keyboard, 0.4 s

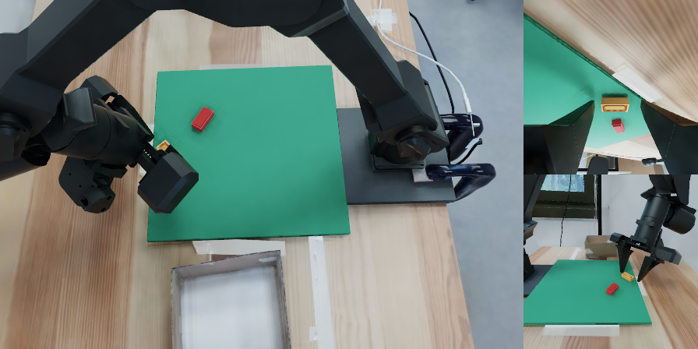R -134 557 278, 31 90 29, -69 1 72, 55. Camera 574, -1 92 40, 100 1 0

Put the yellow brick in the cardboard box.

> a1 f1 x55
